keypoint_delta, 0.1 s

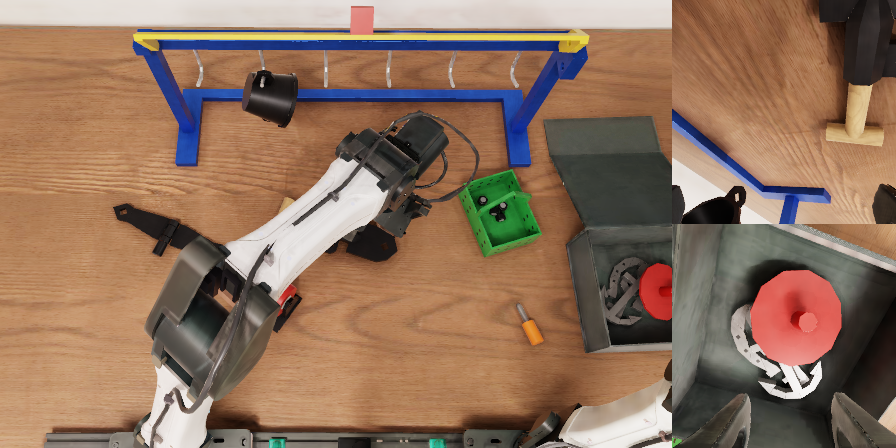R 515 757 206, 0 100 1, 36 0 -93, 40. L 13 774 334, -25 88 40, -47 25 -85, 89. Camera 898, 0 94 34, 100 0 0

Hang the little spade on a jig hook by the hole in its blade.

R500500500498500504502500496 L537516491530499421499549433
